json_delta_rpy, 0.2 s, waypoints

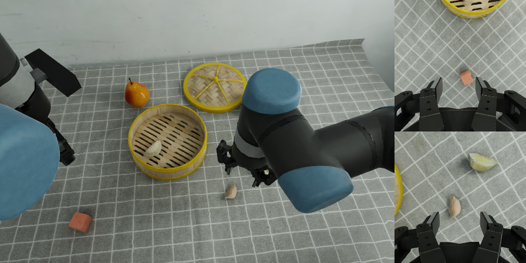R 317 -93 110, 0 0 -100, -58 -81 0, 55. L 351 267 251, 0 0 -100, -72 -69 0, 45. Camera 84 43 669, 55 -7 -83, -13 -99 0

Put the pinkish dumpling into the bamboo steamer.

{"right": {"position": {"x": -0.9, "y": 13.6, "z": -20.3}, "rotation": {"roll": -0.3, "pitch": 0.1, "yaw": 0.6}}, "left": {"position": {"x": -5.1, "y": 5.9, "z": 2.0}}}
